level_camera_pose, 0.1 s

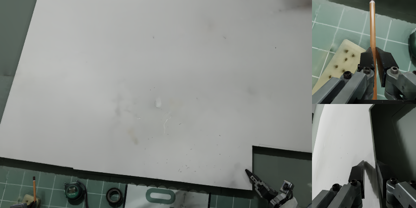R 329 1153 67, -48 47 74, 60 79 -12, 18. L -405 1112 -36, -9 83 55, 99 0 15, 6. Camera 1199, 0 96 27, 100 0 0
R582788267452547574560579488018 L399778241491583555599500515006

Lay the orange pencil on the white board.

R582793267454548575563577490031 L399778241491583555599500515000
